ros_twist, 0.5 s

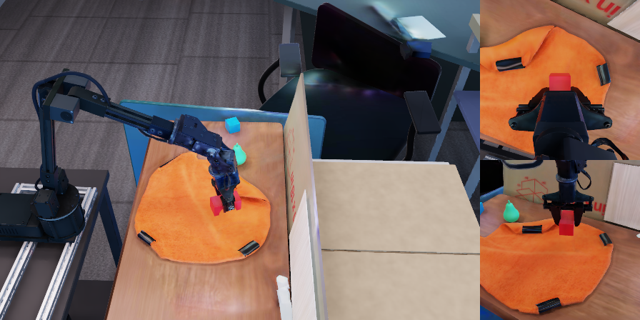R 353 7 71, 13 5 -99, 40 -92 0, 29. Camera 415 -656 838, -3 71 -70, 100 5 0

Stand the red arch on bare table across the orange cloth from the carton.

twist: {linear: {x: -0.036, y: -0.106, z: -0.018}, angular: {x: 0.01, y: 0.01, z: 0.02}}
gripper: {position: 0.015}
